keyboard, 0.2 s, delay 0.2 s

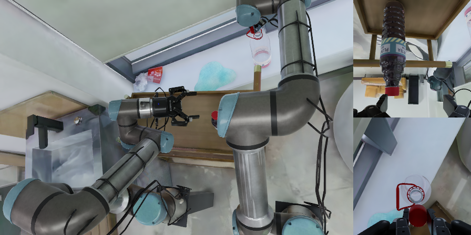R -29 977 664, 0 100 0, 62 0 -79, 31. L -245 827 289, 92 39 8, -9 0 100, 87. Camera 1347, -36 89 27, 93 37 0

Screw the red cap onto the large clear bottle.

R> x31
